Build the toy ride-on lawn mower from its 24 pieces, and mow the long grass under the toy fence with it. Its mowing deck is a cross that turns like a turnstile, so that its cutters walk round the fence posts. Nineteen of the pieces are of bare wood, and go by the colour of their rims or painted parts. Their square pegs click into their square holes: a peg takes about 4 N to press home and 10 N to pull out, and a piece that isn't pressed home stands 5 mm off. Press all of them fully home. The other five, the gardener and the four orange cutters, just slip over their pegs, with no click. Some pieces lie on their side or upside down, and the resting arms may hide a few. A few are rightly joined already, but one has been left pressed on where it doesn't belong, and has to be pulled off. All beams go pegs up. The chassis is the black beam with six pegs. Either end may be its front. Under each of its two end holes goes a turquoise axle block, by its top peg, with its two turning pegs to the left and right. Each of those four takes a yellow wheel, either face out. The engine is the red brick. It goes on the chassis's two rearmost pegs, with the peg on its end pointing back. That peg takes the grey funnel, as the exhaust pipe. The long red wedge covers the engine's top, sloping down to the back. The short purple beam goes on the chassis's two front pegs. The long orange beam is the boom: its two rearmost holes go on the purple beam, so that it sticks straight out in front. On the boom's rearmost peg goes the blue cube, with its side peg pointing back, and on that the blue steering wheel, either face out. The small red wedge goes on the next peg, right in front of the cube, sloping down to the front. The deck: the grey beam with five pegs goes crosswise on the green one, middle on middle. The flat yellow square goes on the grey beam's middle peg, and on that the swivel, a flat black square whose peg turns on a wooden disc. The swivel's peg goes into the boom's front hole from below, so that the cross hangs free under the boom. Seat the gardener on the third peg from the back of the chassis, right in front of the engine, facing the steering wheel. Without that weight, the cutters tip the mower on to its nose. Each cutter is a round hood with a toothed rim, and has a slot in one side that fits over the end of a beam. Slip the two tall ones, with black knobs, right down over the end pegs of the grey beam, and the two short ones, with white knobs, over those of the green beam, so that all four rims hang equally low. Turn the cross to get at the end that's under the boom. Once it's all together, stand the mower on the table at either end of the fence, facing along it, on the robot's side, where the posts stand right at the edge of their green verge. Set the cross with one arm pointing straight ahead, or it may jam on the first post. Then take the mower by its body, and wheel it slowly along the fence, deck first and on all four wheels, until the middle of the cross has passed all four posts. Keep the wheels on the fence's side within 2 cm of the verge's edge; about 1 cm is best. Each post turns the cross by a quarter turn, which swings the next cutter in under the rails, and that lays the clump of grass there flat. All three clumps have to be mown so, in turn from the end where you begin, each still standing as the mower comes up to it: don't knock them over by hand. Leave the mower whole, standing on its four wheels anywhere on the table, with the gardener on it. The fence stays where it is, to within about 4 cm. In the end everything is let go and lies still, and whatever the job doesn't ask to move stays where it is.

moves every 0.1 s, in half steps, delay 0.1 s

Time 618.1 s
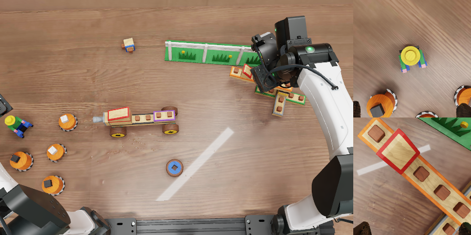C570 R560685348494593535590489543058 L385675315476593527574499568066

L469566525479470469500
L469560527480468471500
L470552525481468475500
L475538519488474483500
L479532518489478487500
